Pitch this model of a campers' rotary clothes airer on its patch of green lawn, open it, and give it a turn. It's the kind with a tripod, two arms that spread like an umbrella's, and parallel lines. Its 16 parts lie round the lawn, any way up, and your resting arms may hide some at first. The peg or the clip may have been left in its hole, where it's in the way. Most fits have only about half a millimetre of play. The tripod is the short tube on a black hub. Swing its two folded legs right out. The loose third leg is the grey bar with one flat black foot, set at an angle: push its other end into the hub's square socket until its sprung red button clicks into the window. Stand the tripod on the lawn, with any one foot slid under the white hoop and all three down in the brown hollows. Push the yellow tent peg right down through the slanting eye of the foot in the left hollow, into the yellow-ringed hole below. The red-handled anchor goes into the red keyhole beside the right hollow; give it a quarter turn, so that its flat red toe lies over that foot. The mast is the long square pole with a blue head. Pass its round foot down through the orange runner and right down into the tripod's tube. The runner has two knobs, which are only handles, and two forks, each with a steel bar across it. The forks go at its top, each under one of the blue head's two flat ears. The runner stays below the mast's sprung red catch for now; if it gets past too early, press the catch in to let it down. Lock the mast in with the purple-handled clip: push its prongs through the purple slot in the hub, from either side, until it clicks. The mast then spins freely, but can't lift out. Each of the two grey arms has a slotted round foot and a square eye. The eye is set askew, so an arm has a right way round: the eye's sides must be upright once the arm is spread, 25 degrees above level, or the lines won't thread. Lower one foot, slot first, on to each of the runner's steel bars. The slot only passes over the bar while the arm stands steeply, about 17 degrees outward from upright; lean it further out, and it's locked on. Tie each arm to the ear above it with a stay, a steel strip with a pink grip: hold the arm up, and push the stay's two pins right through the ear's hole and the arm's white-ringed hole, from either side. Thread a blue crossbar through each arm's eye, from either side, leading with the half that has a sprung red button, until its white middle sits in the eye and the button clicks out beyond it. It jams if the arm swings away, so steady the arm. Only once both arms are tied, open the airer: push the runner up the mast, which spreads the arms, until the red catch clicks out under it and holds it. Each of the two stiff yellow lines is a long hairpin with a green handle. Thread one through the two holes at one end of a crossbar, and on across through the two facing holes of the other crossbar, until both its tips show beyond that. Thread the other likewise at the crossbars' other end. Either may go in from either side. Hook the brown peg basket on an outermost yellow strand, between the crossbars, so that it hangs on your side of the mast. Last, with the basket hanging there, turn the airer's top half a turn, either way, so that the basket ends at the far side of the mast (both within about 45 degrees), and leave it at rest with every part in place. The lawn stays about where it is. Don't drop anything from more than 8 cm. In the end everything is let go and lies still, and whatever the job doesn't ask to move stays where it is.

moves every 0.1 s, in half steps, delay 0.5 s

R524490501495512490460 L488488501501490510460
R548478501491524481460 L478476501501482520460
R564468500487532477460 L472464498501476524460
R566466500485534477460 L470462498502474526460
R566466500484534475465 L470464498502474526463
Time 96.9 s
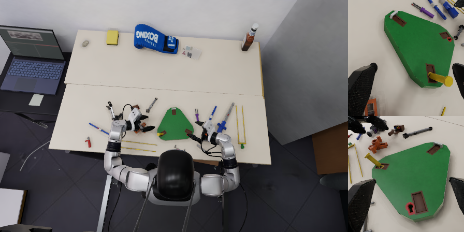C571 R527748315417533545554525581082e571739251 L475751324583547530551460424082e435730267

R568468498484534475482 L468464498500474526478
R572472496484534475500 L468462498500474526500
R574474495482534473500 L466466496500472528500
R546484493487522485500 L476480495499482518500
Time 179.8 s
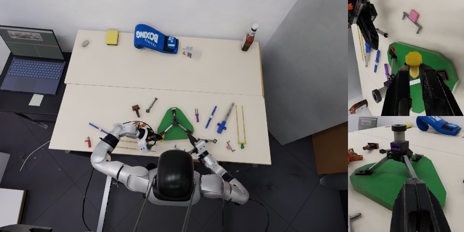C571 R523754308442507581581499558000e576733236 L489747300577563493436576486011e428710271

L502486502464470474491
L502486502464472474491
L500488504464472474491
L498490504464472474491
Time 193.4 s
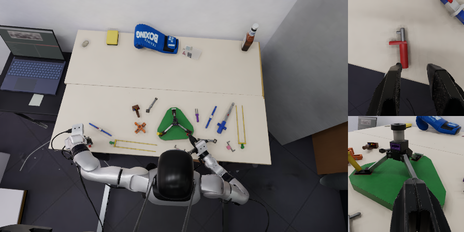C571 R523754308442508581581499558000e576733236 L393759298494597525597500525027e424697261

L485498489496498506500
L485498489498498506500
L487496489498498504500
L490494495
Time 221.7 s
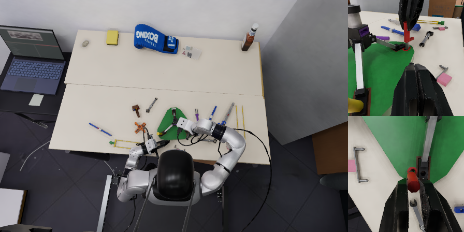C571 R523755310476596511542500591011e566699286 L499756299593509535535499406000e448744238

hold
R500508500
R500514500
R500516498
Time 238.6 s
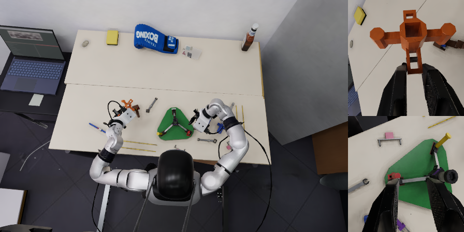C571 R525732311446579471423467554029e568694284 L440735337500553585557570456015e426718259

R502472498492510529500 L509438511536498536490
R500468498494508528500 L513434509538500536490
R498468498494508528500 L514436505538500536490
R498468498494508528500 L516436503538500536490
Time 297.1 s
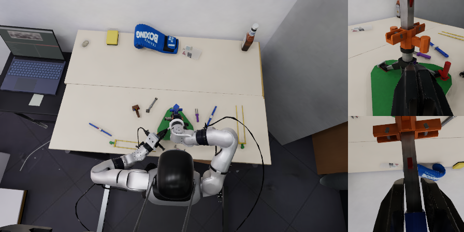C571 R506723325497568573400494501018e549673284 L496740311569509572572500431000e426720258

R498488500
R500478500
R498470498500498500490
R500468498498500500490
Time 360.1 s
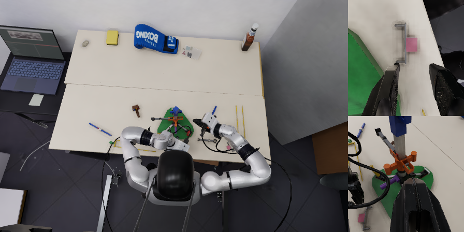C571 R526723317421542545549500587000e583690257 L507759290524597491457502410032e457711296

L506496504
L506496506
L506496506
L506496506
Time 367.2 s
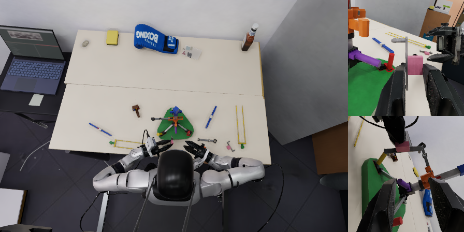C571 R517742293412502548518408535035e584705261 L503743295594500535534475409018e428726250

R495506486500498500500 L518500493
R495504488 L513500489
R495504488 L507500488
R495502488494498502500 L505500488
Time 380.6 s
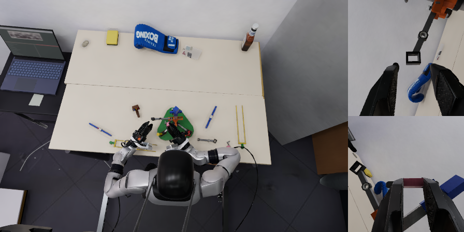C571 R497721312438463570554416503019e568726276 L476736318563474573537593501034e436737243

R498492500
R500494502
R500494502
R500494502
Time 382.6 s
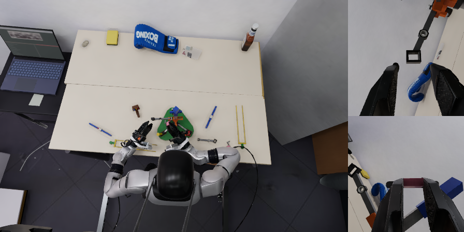C571 R497719312439461569554416501019e568726277 L476736320563474573537593502034e436737244

L513494513
L513494509
L508498505500498500466
L506498502500500500466
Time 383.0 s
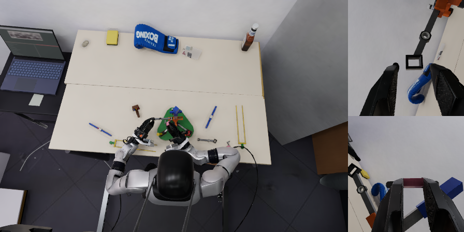C571 R497719312439461569554416501019e568726277 L478735323563474574537593501034e437738246

L506496500502500500480
L506496500502502500483
L506496500502502500483
L506496498502502500483
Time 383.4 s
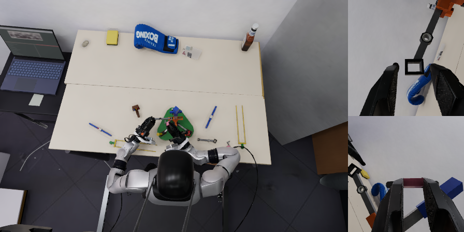C571 R497719312439461569554416501019e568726277 L479735324562475574537593501021e438739248

L506496500
L506496500
L506496498
L506496498
L506496500
L506496500
L506496500
L506496498
L506496498
L506496500
L506496500
L506496498
L506496498
L506496498
L506488500499502514490
L506478500498500530490
L508470500496500540490
L508468502499500542490
L512470501497500544490
L514470501497500544490
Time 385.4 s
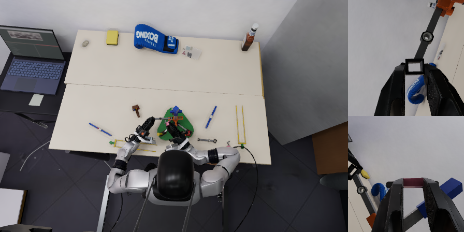C571 R496719312439461569554416501019e568726277 L480735325562476574535594501018e437738248

L516472501497500544490
L518474501497500542490
L520476499497500542490
L520478499497500542490
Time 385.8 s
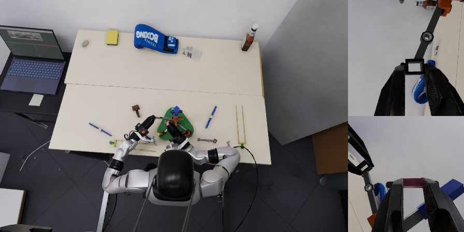C571 R496719312439461569554416501019e568726277 L481729325567493574510599500018e433734249

L522480499497500544490
L524484499497500542490
L524486499495500542490
L524490499495498542490
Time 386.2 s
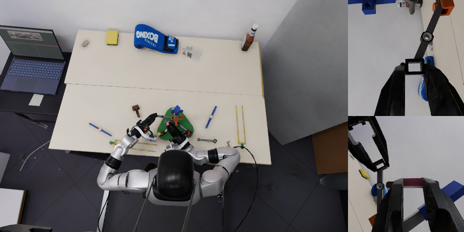C571 R496719312439461569554416501019e568726277 L484724325566512574484599499018e430728254

L516498499494498528490
L506506498495498512490
L500510498
L500508498
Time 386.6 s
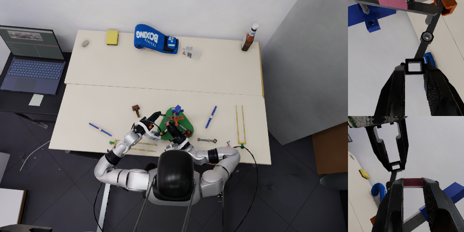C571 R496719312439461569554416501019e568726277 L488719326561529573458591499018e428723262

L502508498
L502508498
L502506498
L502506498
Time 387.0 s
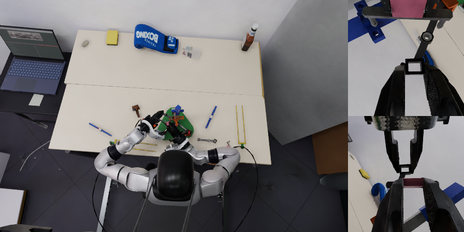C571 R496719312439461569554416501019e568726277 L490718326556537574449586496018e429719268

L502506498
L502508498
L502506498
L502506498
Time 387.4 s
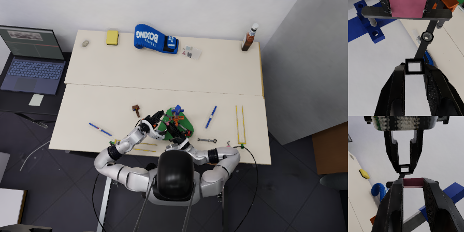C571 R496719312439461569554416501019e568726277 L490718326556537574448585496018e429719268

L502506498
R504498506498498502490 L502504500
R507496512496496502490 L504502500498502506490
R507498516494496504490 L504502500498502506490
R507500518494498504490 L504500500498500506490
R507500518494498504490 L504500500
R509498517494498504490 L504498500498500504490
R507500512494500502490
R504502508
R502502504
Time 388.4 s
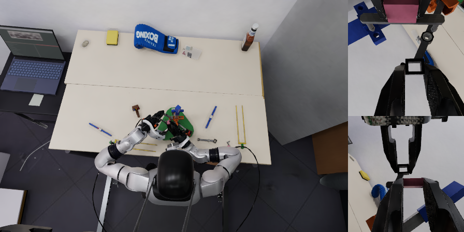C571 R497718314438460568556418503019e569725277 L491717326555539574446584496018e429719270

R502502504
hold
hold
hold
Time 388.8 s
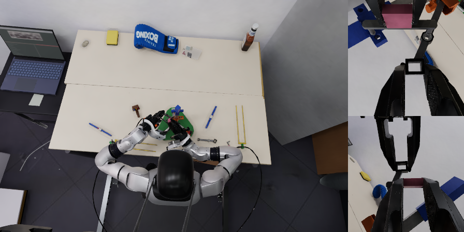C571 R498718316438460568558419505020e570724276 L491717326554541573444583496018e430718271

R500502506
R498502508
R499502512
R499502512
R499502512
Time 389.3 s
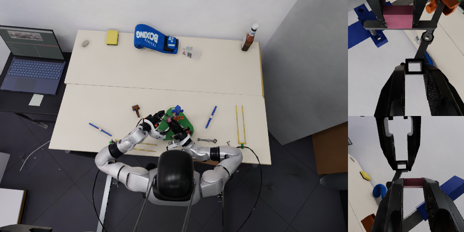C571 R498718316438461568558419505020e570724277 L491717326554541573444583496018e430718271

R499502512
R499502516
R499502518
R499500514
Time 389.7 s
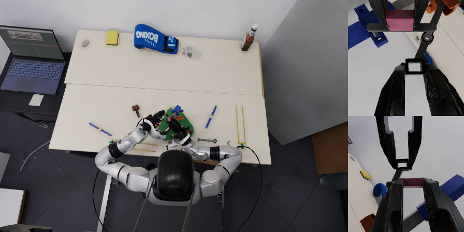C571 R498718317439461569558418506020e570724277 L491717326555541573444583496018e430718271

R499500512
R497500514
R499500512
R498502508
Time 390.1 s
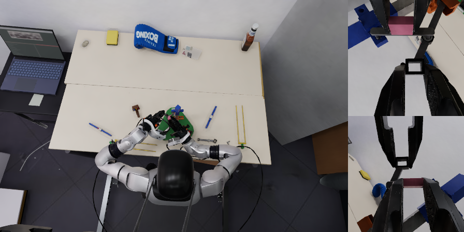C571 R498718319438461568558419505020e569723278 L491717326555541573444583496018e430718271

R500500506
R500500506
R500500506
R500500506
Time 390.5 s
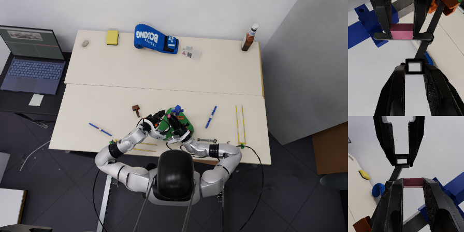C571 R498718321438461568558419506020e569723278 L491717326554541573444583495018e430718271

R500500506
R500500506
R500500506
R500500504
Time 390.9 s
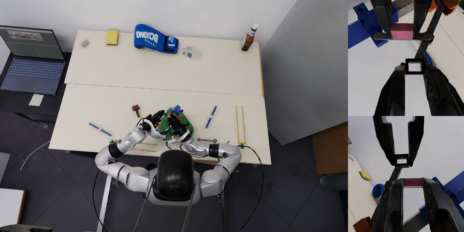C571 R498718321438461568558419506020e569723278 L491717326554541573444583495018e430718271

R502500504
R502500504
R500500504
R500500502502502498514 L502500500502500502515
R500500500502502498514 L502500500502500502515
R505504492500500500511 L494496492502500500512
R511508485 L478482499502492498500
R513510481 L476476497504492498500
R511508481 L478476499504492498500
R509508481 L478480499504492498500
R509508481 L478480499504492498500
R509508481 L478480499504492498500e497504490
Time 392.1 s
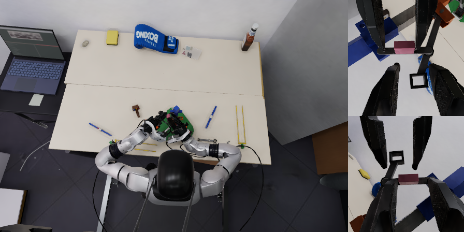C571 R499719321439461569558419506032e569723278 L492719323557543570442582496032e429718270

R507508484 L480480503504492498500e500508494
R503506488 L483482509504490498500
R501504490 L485488511504490500500
R502504492 L487490513504490498500
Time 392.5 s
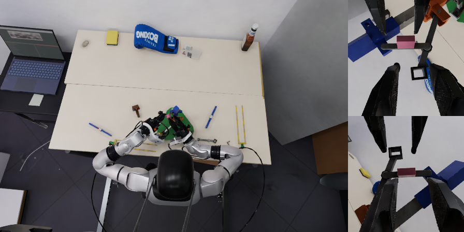C571 R501720319439461569558419506032e571723276 L490717320557543570443582497032e428717268

R502504494 L485490515504490498500
R500504494 L485490515502490498500
R500504494 L485490515502490498500
R500504496 L485490515502490498500
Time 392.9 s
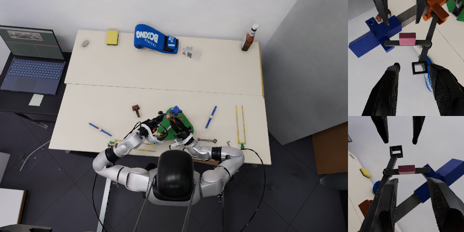C571 R502720318439461569558419505032e572723275 L490716319557543570443582497032e428718266

R500504496 L485490515502490498500
R500504496 L485490515502490498500
R500504494 L485490515502490498500
R500504494 L485490515502490498500
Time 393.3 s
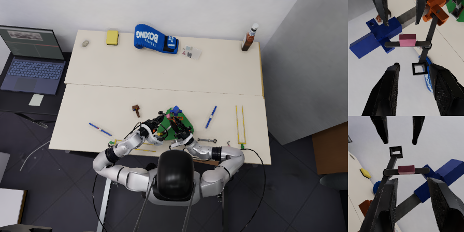C571 R502720318439461569558419506032e572723275 L490716319557542570443582498032e428718267

R500502496 L485490515502490498500
R500502496 L487492513502492498500
R500502496 L491496509
R500502496 L494498504
R500502496 L496498502
R500502496 L496500502
L496500502
hold
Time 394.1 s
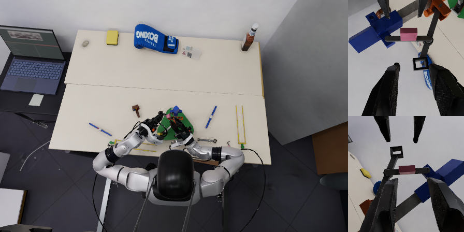C571 R502721317439461569558419506032e572723275 L489715320556541572444582496032e428718267

hold
hold
hold
R525514488490500499500
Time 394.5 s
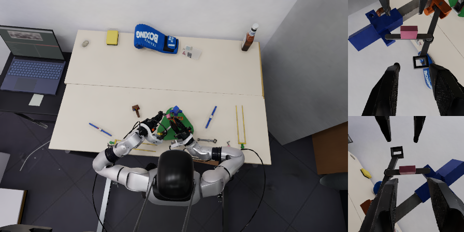C571 R501721317438461568558419506032e573723274 L488715320555541572444583496032e428718267

R549530479480498499500
R558534470474496502500
R556536472468492506500
R559538474464492506500
R547532481468494506500
R549534481464494504500
R559540482460494502500
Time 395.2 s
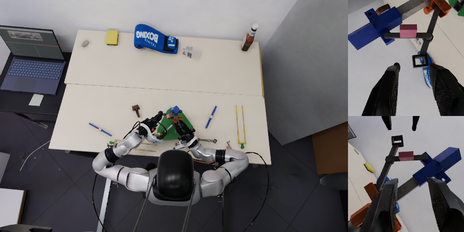C571 R509725314438468571556418512032e577720269 L488715320555541573444583496032e428718266

R551534487466496502500
R549536487464496506500
R559542484458498505500
R551534489466500502500
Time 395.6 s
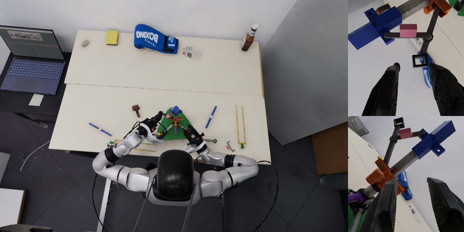C571 R518730310436479574557423528032e583713262 L488715320555541573444583496032e428718266

R553534489464498504500
R561540486460498504500
R556532491468500502500
R556532491466500502500
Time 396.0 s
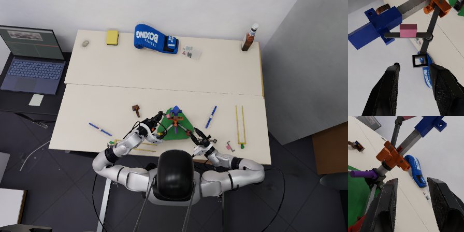C571 R528736307433495574556430545032e585706257 L488715320555541573444583496032e428718266

R563538488462500502500
R558528492470502502500
R560528492470502502500
R568534490462500500500
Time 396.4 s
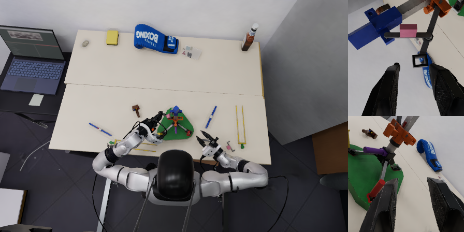C571 R537741305431509572555441560032e586702253 L488715320555541573444583496032e428718266

R560526496472504500500
R564526496472504500500
R569536490464502500500
R562528496472504500500
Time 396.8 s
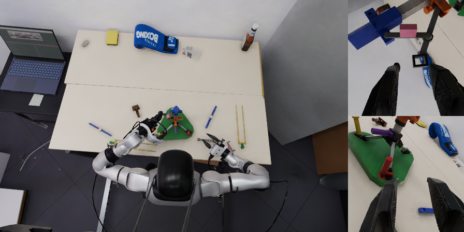C571 R544746302428521566553455572032e586700252 L488715320555541573444583496032e428718266

R558526498474506500500
R554528497476502499500
R558530498474504498500
R548520501482506497500
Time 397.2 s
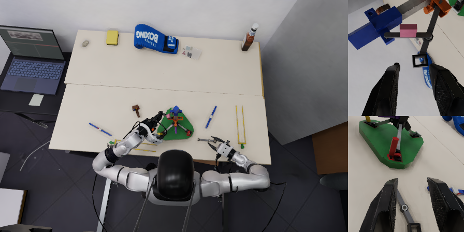C571 R553752300426535558550471582032e586701252 L488715320555541573444583496032e428718266

R540520502484506497500
R532522504486504497500
R532524504488504497500
R530520504490504495500
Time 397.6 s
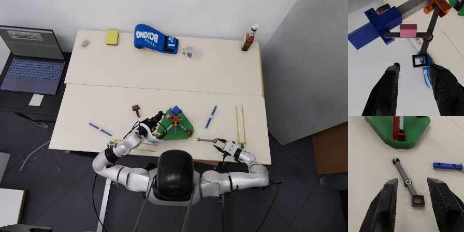C571 R559757298424542550549485586032e586702253 L488715320555541573444583496032e428718266

R528518502490506497500
R528516502490506497500
R526514504492506497500
R526514504492504497500
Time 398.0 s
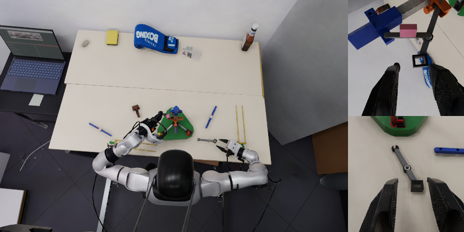C571 R563760298424546546548493587032e586705255 L488715320555541573444583496032e428718266

R522508505496504496500
R520504507498506496500
R518500505500506496500
R518500505502506496500
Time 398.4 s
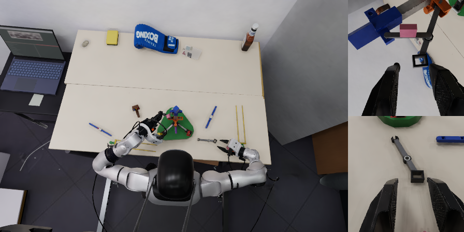C571 R565763298424549542548499588032e586707256 L488715320555541573444583496032e428718266

R516498505502506496500
R516498505502506496500
R514498505
R516498503
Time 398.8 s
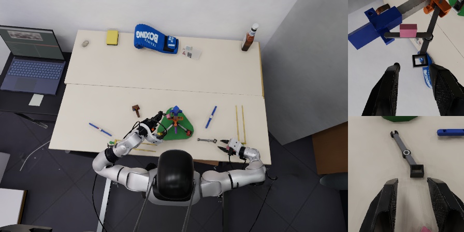C571 R565765298424550540547501588032e585708256 L488715320555541573444583496032e428718266

R516498503
R516498503
R516498505502504496500
R516498505502504496500
R514498505
R510498503
R510498503
R510498503
R510498503
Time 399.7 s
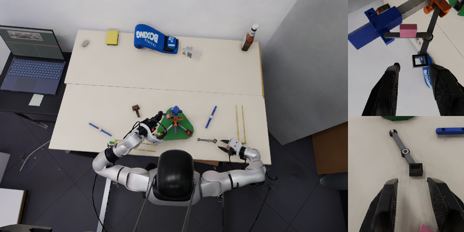C571 R566764298424551541548501588032e585708256 L488715320555541573444583496032e428718266

R510498503
R510498503
R510498503
R510498503
R510500503
R508500503
R508500503
R506500502
R506500502
R506500502
R506500502
R506500502
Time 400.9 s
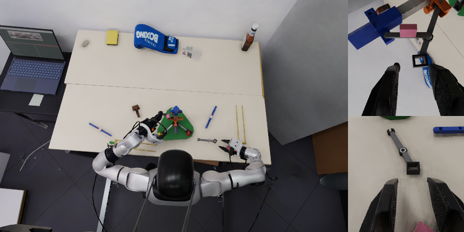C571 R567764298425551542549500587032e585708256 L488715320555541573444583496032e428718266

R506500502
R504500502
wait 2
R481516511
R463528522
R465528516
R473524510
R477520509
R482514505498500500467
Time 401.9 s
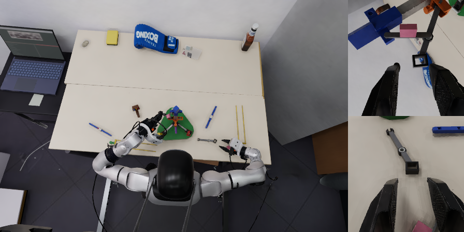C571 R567765300426551544550499587032e585708257 L488715320555541573444583496032e428718266

R492508500498500500467
R496504498498498500482
R498504498498498500483
R498504498498498500483
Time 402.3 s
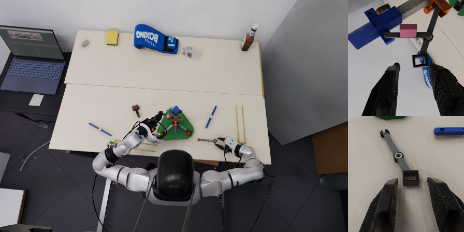C571 R561769303426551543550499587032e585710259 L488715320555541573444583496032e428718266

R498488498
R498472498
R496460496
R494460494
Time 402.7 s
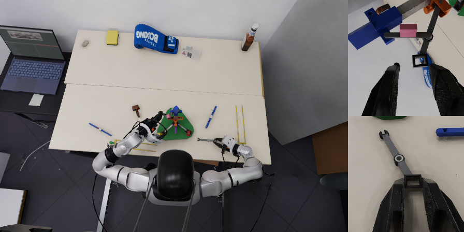C571 R560769303426551543550499586018e584710260 L488715320555541573444583496032e428718266

R494476494
R494492494
R494502494
R496500496
